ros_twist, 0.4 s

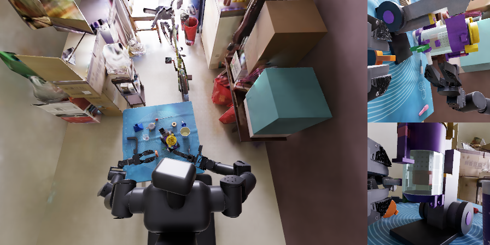R 286 45 110, 39 92 -2, 6 -5 -100, 22. L 271 219 80, 29 -92 -25, -95 -25 -18, 22. Camera 74 -34 1341, 35 0 -94, -2 -100 -1

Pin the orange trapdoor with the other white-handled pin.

right_twist: {linear: {x: 0.000, y: 0.000, z: 0.000}, angular: {x: 0.00, y: 0.00, z: 0.00}}
right_gripper: {position: 0.024}
left_twist: {linear: {x: -0.016, y: 0.058, z: 0.017}, angular: {x: 0.02, y: 0.36, z: 0.12}}
left_gripper: {position: 0.023}
